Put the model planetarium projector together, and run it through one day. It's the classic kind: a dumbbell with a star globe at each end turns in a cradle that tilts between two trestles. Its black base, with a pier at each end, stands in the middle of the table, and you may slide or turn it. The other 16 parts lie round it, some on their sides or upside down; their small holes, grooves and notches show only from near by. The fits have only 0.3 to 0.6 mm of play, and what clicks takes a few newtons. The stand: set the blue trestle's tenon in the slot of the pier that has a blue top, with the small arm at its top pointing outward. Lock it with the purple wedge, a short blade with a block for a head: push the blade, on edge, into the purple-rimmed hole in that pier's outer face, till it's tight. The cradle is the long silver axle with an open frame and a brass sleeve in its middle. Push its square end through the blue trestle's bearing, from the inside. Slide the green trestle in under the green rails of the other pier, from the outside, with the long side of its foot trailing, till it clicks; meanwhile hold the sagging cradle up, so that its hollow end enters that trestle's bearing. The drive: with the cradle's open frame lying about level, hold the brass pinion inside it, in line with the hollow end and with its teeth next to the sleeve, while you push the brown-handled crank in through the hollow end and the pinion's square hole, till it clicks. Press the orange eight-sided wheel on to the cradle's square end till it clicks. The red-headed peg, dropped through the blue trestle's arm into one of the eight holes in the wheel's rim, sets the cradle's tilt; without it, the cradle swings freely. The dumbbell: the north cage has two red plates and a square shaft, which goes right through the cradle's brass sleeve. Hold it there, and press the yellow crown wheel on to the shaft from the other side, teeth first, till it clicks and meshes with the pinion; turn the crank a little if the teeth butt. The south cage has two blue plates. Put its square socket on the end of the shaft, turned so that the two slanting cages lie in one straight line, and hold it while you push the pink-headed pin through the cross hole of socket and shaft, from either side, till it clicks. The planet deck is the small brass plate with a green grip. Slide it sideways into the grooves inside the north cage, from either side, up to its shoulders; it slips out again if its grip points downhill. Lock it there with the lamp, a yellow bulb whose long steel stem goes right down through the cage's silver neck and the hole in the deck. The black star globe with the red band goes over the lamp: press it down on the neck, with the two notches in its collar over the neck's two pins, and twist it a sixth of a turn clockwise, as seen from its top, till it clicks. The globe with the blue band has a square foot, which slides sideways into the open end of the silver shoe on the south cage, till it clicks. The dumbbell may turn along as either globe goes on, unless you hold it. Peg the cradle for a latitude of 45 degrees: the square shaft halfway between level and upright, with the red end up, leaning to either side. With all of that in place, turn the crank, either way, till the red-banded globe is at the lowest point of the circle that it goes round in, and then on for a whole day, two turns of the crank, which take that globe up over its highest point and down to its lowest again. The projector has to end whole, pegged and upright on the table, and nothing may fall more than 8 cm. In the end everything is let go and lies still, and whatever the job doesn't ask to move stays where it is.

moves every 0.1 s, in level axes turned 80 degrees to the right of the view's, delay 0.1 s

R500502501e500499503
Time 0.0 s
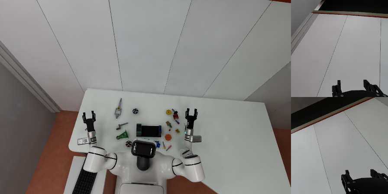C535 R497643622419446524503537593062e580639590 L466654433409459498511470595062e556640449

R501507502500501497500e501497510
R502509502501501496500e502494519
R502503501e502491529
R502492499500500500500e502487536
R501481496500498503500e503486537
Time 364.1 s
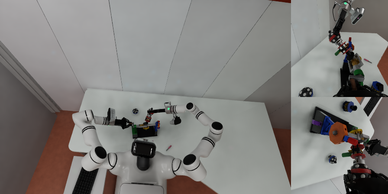C535 R482658547466561428532436430051e558589622 L494678510506549587600500493012e507589445

R498498501
R498498500
hold
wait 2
R499500501498499501490
R500501502497497501490
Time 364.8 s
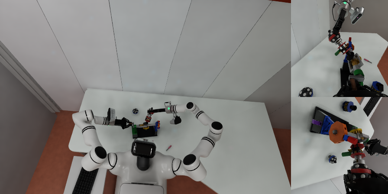C535 R482658548466560428534436431051e558590622 L494678510506549587600500493012e507589445

R502503501
hold
R500500499
R501501499
R501501499
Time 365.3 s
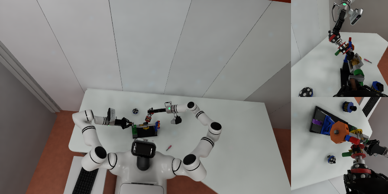C535 R482659548467559426534434433051e558592622 L494678510506549587600500493012e507589445

R501502499
R501502499
R502502499
R502502499
R503503499
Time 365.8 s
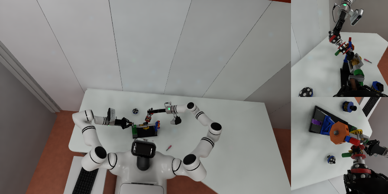C535 R482659547467559426534434433051e558592622 L494678510506549587600500493012e507589445

R504504499
R504504498
R502503499
R502503499
R502503499
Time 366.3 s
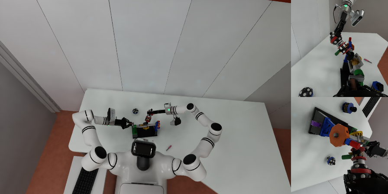C535 R484660546467559426534434433051e559593622 L494678510506549587600500493012e507589445

R502503499
R502502499
R502502499
R502501500
hold
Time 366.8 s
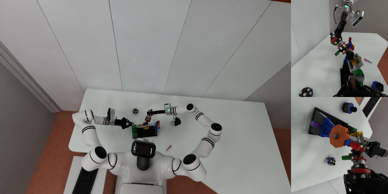C535 R484661546467559426534434433051e558590622 L494678510506549587600500493012e507589445

hold
R500501500504503497490
R499501500508507493490
R500499500511507494490
R501499500512508494490
R500499500512509494490
R500498499512508495490
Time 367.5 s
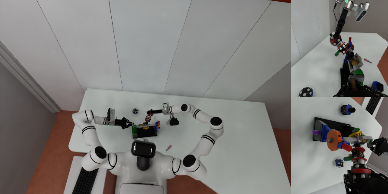C535 R483662547464575444511443418051e553575617 L494678510506549587600500493012e507589445

R501498499512508495490
R501497498512508494490
R501497498511507494490
R500498497511507494490
R500499497511508494490
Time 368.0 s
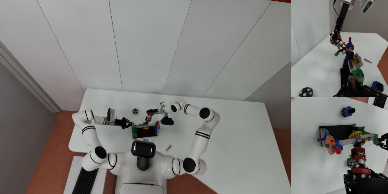C535 R484662548466588466488461409051e546556600 L494678510506549587600500493012e507589445

R501498496512508494490
R501498497512508493490
R501499497511509493490
R500500498511510493490
R500500497511509493490
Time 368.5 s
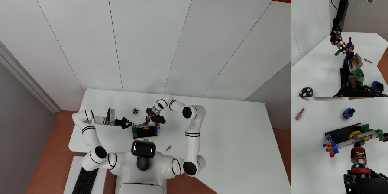C535 R484661548475596491466483408051e542551579 L494678510506549587600500493012e507589445

R501500498511509493490
R501501498511509493490
R500501498506505496490
R501501498
hold
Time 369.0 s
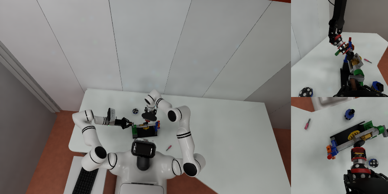C535 R484661548483598507454498411051e540556565 L494678510506549587600500493012e507589445

hold
R501500499500500500514
R501500499500500500510
R500500500500500500508
R498499500
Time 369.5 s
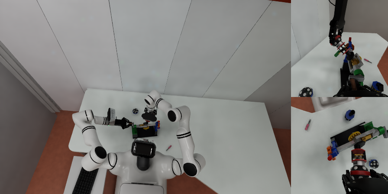C535 R485662548483598507454498411059e540556565 L494678510506549587600500493012e507589445

hold
hold
R501491500
R502483499
R511478495500495500476
